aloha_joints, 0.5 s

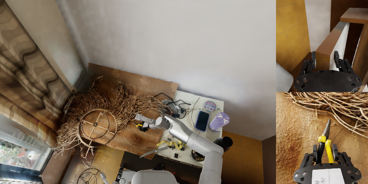R joints 60 26 -85 -78 47 37 20, 474 41 49, 21 56 -80, 94 -33 1, 33. L joints 37 11 10 -69 -89 4 -35, 215 181 -146, 87 -26 -41, 40 -12 91, 39. Camera 53 44 1311, 49 1 -87, 0 -100 -1
[0.643, 0.197, 0.179, -1.212, -1.554, 0.068, -0.611, 0.56, 1.051, 0.449, -1.489, -1.358, 0.826, 0.643, 0.358, 0.48]

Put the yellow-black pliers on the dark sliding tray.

[0.643, 0.197, 0.179, -1.212, -1.554, 0.068, -0.611, 0.00, 0.852, 0.494, -1.384, -1.665, 0.885, 0.812, 0.046, 0.00]
